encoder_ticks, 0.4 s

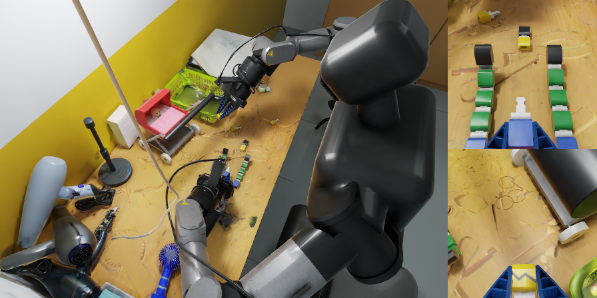R joints -48 -76 42 -107 84 -47 66, 447 -150 134, 35 58 -73, 86 -51 0, 18. L joints -43 62 -63 -97 -39 -36 4, 335 34 52, 5 -90 -44, -100 -6 1, 18. Camera 118 469 866, 27 -53 -81, -89 -45 0
1506,1185,2525,835,3009,1514,2794,18,1553,2754,1335,941,1605,1634,2099,18

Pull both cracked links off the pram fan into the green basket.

1538,1212,2501,947,3102,1619,2903,0,1553,2754,1335,941,1605,1634,2099,0
